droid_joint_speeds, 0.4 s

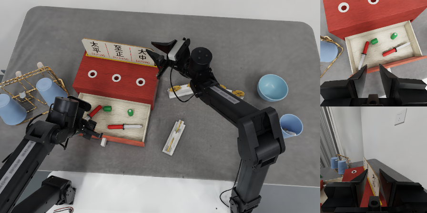R joints 26 113 75 39 -36 -2, 477 30 238, 48 88 -2, 88 -48 1, 33. L joints -12 59 43 -47 1 8, 235 242 109, 41 -11 -90, -34 -94 -4, 32. Camera -1 -8 876, 38 0 -92, 5 -100 2

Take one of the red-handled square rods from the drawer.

[0.00, 0.00, 0.00, 0.00, 0.00, 0.00, 0.62, 0.33, 0.61, 0.41, -0.11, 0.17, 0.63, 0.63]
